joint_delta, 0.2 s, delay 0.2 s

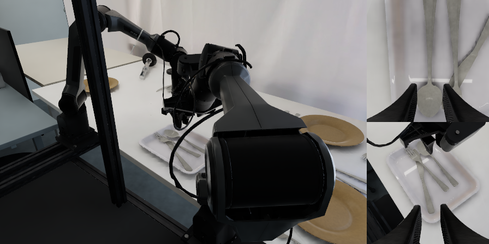R joints 44 40 -34 15 51 -16, 113 -129 222, 38 55 -75, 82 -57 1, 20. L joints -54 106 -72 -3 56 38, 237 24 81, -2 -6 -100, -100 -2 2, 28. Camera -320 -487 510, 65 58 -49, 67 -74 0

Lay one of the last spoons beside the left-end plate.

L490541524499436492492
